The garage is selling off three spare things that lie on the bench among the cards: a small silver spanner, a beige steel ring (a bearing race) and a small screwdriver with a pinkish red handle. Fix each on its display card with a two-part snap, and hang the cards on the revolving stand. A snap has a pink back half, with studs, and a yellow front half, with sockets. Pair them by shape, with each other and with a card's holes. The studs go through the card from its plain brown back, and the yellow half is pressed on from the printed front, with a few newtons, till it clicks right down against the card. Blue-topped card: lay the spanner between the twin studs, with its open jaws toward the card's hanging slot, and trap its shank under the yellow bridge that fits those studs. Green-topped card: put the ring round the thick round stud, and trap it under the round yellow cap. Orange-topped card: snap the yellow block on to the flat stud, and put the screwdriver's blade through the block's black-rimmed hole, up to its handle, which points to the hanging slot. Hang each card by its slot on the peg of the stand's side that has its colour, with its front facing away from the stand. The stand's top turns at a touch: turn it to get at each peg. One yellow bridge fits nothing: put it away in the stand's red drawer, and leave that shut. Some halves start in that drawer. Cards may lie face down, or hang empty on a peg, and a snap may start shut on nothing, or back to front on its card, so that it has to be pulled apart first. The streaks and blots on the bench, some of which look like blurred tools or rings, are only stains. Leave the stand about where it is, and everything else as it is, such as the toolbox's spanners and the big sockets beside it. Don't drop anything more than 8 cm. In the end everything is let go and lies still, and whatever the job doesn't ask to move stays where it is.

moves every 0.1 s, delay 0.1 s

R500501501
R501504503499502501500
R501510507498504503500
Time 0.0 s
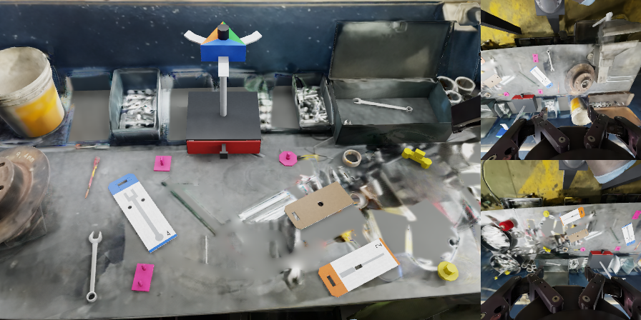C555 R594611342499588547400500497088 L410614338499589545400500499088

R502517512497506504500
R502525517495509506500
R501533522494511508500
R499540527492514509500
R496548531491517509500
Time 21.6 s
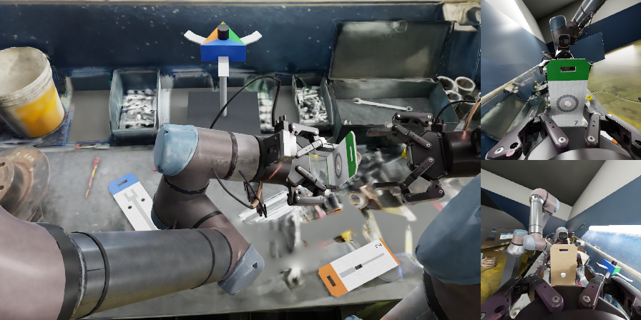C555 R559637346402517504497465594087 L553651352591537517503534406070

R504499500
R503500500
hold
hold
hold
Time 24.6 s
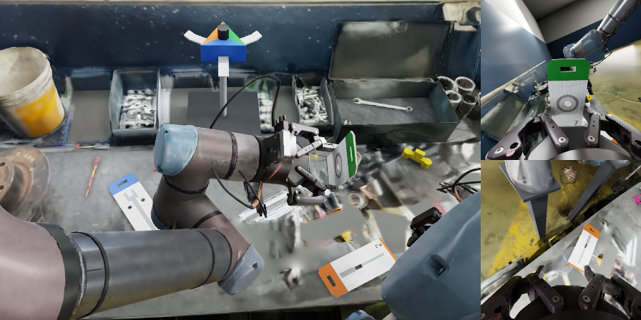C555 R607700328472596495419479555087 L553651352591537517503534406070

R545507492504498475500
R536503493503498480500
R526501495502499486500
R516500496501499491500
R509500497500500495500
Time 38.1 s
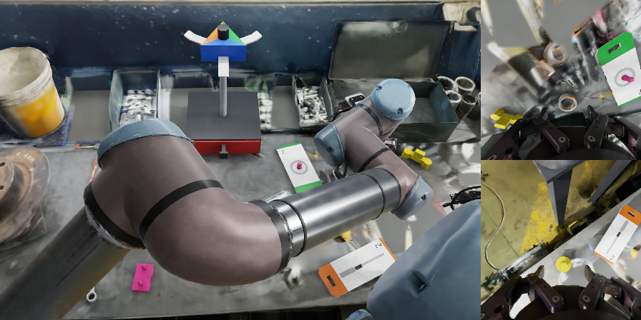C555 R622702326500600500414500552087 L584707404508594533403500523087

hold
L499501500
L499502500
L499505501500500500488
L499508501501500500488
L499512501501500500478
L499515501500500500479
L499515500500500500487
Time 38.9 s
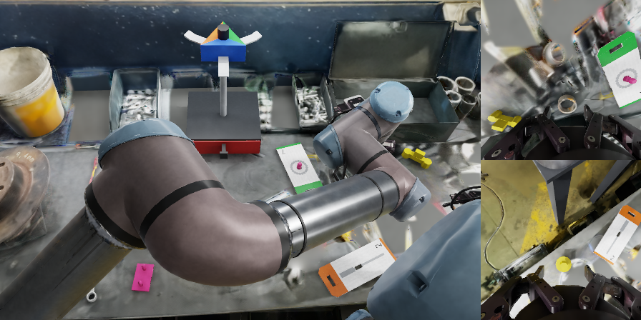C555 R622702326500600500414500552087 L583709404508594533403500523075

L500514500500500500488
L500511500
L500509500
L500506500
L500504500
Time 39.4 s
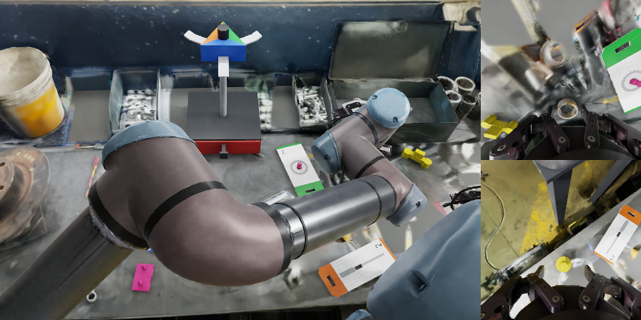C555 R622702326500600500414500552087 L583713404508594533403500523063

L500502500
hold
L500500501500500500476
L500500501500500500476
L500500501500500500476
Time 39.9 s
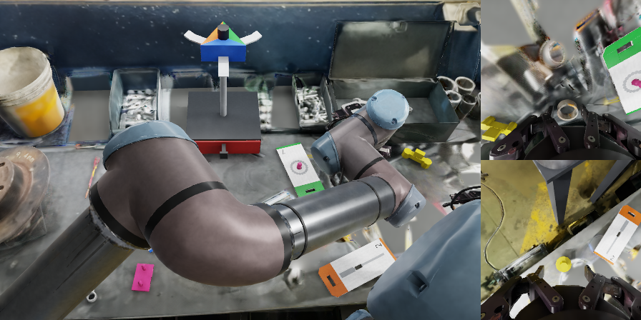C555 R622702326500600500414500552087 L583714404508594533403500523063

hold
L500499500500500500490
L500499500500500500493
L500496500500500500493
L500493500500500500493
L500488500500500500469
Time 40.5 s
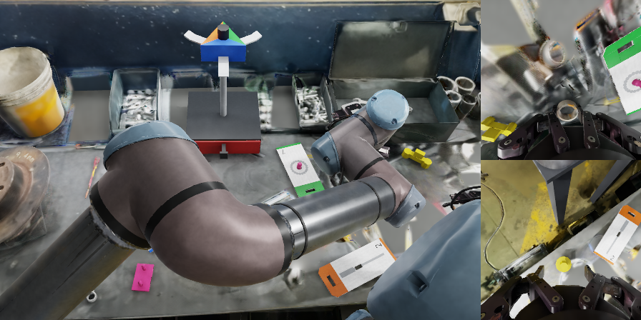C555 R622702326500600500414500552087 L583714404508594533403500523046

L500483500
L500478501500495500490
L500475501500491500490
L500477501499488500490
L501480500499486500490
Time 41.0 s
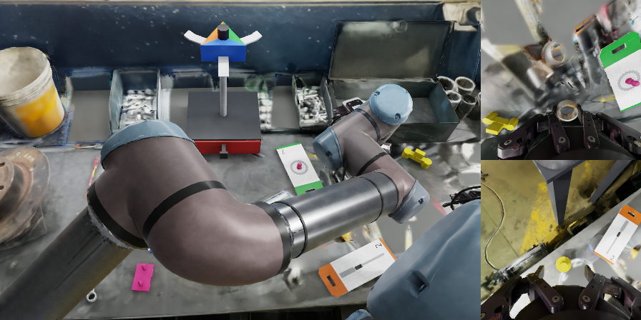C555 R622702326500600500414500552087 L583710404507594533402500520046

L501485499500489500490
L501489499500493500490
L501494499500496500490
L501496499
L501497500
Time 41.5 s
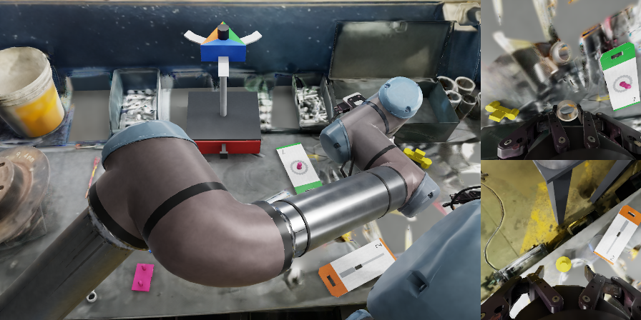C555 R622702326500600500414500552087 L583706404503594533401500510046

L501497500
L500498500
hold
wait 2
L493499499500497500490
L474498496500491500490
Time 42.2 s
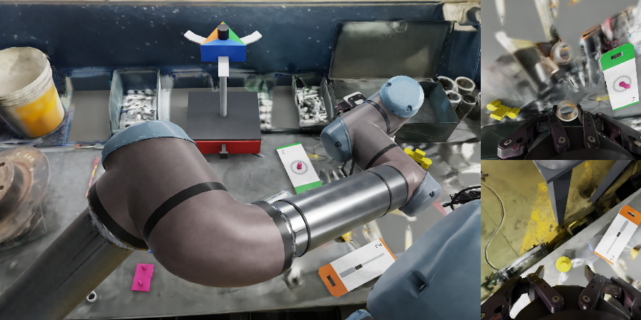C555 R622702326500600500414500552087 L583706404503594533400500509046

L447498492500482500490
L420498487500473500490
L400498482501467500490
L395499479501466500490
L410500480501472500490
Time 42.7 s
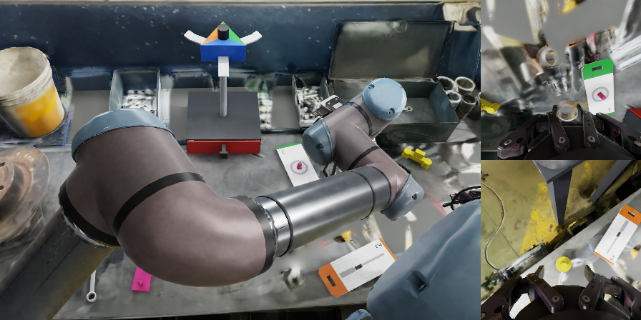C555 R622702326500600500414500552087 L567705401496594533401500490046

L436500485501480500490
L460500491501488500490
L478500495501494500490
L489501498500497500490
L495501500
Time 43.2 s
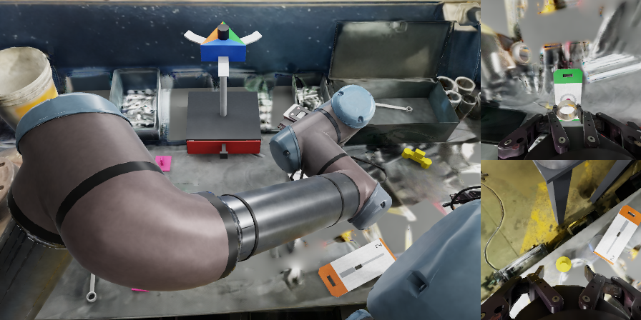C555 R622702326500600500414500552087 L549705396490594532404500470046

L497501500
hold
hold
hold
hold
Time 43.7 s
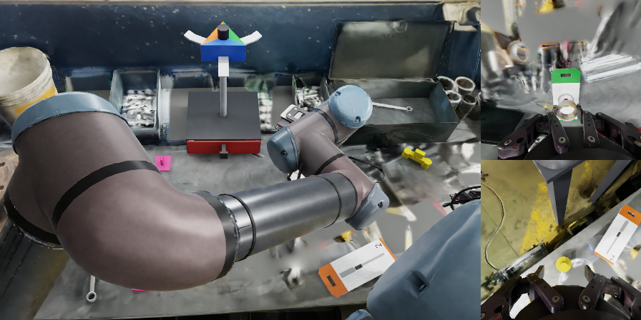C555 R622702326500600500414500552087 L547705396490594532405500469046

hold
L501503500
L501505501
L501510501
L500514501
L500517500
L500518500
L500516500
L500514500
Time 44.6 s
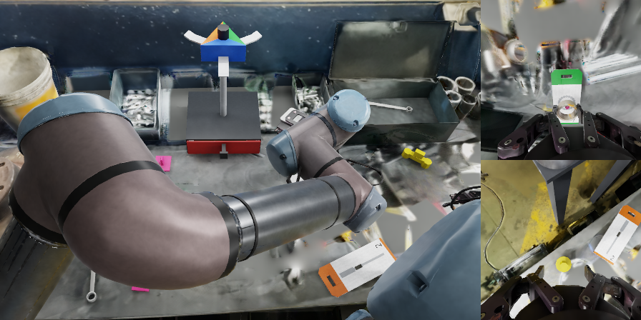C555 R622702326500600500414500552087 L548708396490594532405500469046

L500511500
L499509500
L499507499500500500518
L499505499500500500518
L500504499500500500518
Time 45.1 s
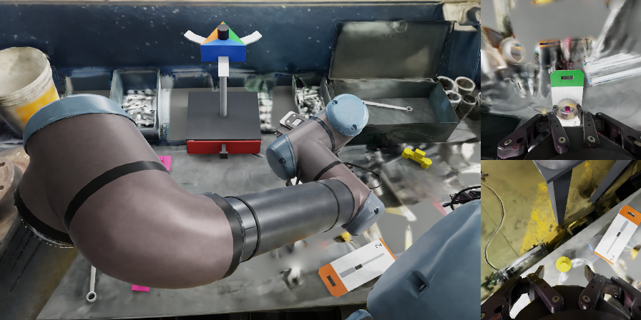C555 R622702326500600500414500552087 L548710396490594532405500469046

L500503500500500501518
L500501500500500501513
L500499500
L500492500
L500487500
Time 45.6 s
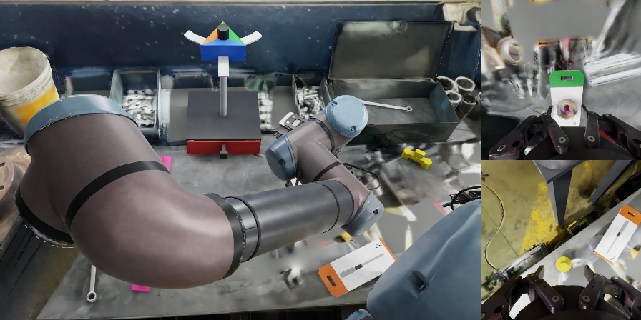C555 R622702326500600500414500552087 L547711396489594532405500469064

L501482500
L501477500
L501475500498498499500
L501474500496495499500
L501477499494494498500
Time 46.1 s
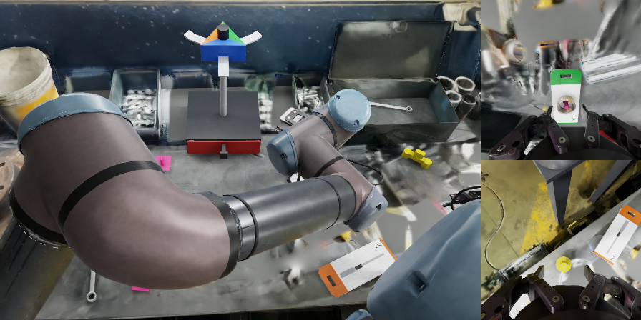C555 R622702326500600500414500552087 L547707396489594531405499469064

L500480500493493498500
L501485500494495499500
L500489500496496499500
L500493500498498500500
L500496500
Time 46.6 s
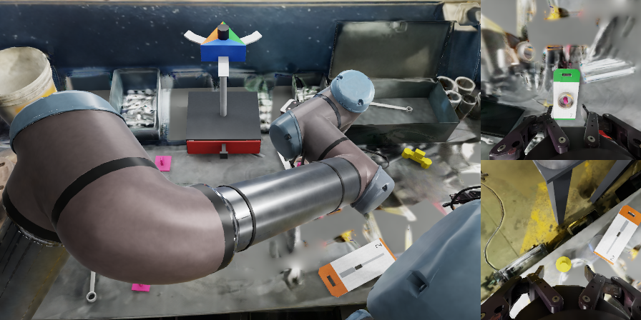C555 R622702326500600500414500552087 L547702396489596525407499464064

L500498500
hold
hold
hold
L491500502499499499500
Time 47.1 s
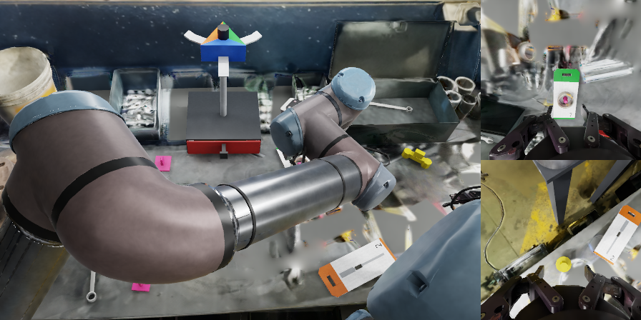C555 R622702326500600500414500552087 L547701396488596524407498463064

L467499506498498499500
L430499510495495499500
L388497511492493498500
L400498509493493498500
L372498502491491497500
L349500490490490495500
